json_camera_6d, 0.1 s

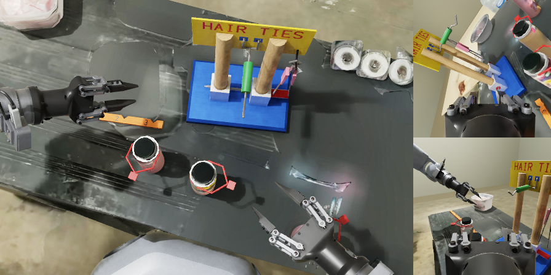R 104 103 863, -67 -61 44, 72 -67 16, 58. L -145 -83 966, 87 -15 48, -22 74 64, 35. Camera 1134, 0 -22 -98
{"right": {"position": [0.104, 0.103, 0.863], "rotation": [-0.197, -0.423, -0.884, 0.720, -0.674, 0.162], "gripper": 0.058}, "left": {"position": [-0.145, -0.083, 0.966], "rotation": [0.448, 0.655, -0.608, -0.220, 0.740, 0.636], "gripper": 0.035}}

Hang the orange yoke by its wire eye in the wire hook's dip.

{"right": {"position": [0.104, 0.104, 0.863], "rotation": [-0.196, -0.423, -0.885, 0.720, -0.675, 0.162], "gripper": 0.058}, "left": {"position": [-0.169, -0.084, 0.980], "rotation": [0.493, 0.595, -0.635, -0.229, 0.793, 0.565], "gripper": 0.036}}
